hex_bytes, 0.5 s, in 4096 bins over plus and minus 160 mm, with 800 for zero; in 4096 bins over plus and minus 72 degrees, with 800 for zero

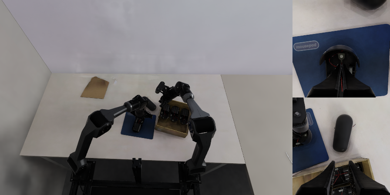R 119 903 568, -39 89 21, 51 2 86, 22. L -18 1001 485, 1 100 4, 96 0 -29, 0. Camera 1053, 2 84 54, 100 -2 0

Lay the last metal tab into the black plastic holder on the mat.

800800800800800800C568017FA804800800800FFF
